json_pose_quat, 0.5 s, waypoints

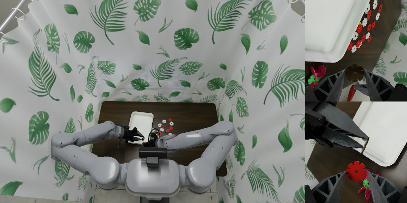R 254 68 125, 19 63 -75, 39 -75 -53, 31. L 298 94 118, 0 -81 -59, 39 -54 75, 31. Camera -122 -12 1320, 52 3 -85, 3 -100 -1
{"right": {"position": [0.254, 0.068, 0.125], "rotation": [0.314, -0.922, -0.160, -0.160], "gripper": 0.031}, "left": {"position": [0.298, 0.094, 0.118], "rotation": [0.445, 0.873, 0.177, -0.088], "gripper": 0.031}}

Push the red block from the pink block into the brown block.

{"right": {"position": [0.257, 0.075, 0.124], "rotation": [0.317, -0.921, -0.156, -0.163], "gripper": 0.024}, "left": {"gripper": 0.024}}
